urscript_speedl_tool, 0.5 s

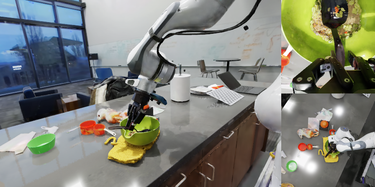R -67 306 586, -41 89 -20, 41 -1 -91, 34. Camera 412, -2 26 97, 100 7 0

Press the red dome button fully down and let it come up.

speedl(in_tool([0.031, -0.091, -0.108, 0.00, 0.15, 0.00]), a=5)
rq_move(254)
